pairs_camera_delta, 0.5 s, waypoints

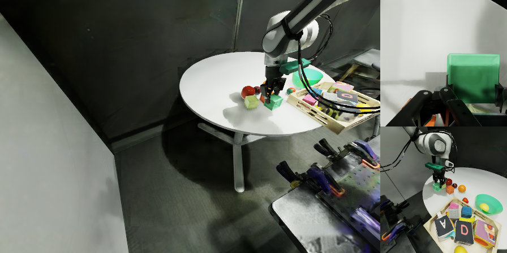R 401 -132 742, 18 84 51, -89 36 -28, 48. Camera 556, -7 -69 -72

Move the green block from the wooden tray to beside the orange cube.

position x=-5 y=+26 z=+29 rotation rx=+1.0 ry=+0.4 rz=-0.1 grip=-40
